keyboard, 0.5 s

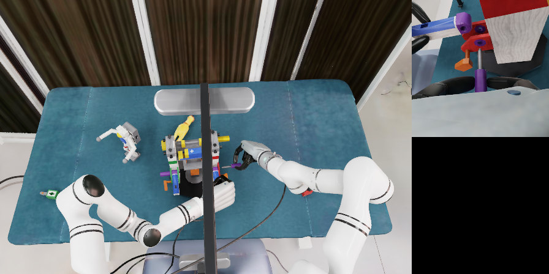R 98 1079 492, -69 68 -27, -12 25 96, 14, tips -8 101 114, -25 114 146, -24 69 86, -40 74 74, -55 78 62. L 31 1054 408, -9 71 70, 99 1 12, 19, tips -13 97 116, 3 117 149, 10 72 83, 28 75 80, 45 79 71. Camera 1238, -1 87 49, 100 1 0

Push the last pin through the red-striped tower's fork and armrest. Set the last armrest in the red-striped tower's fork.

R> x14 L> x19
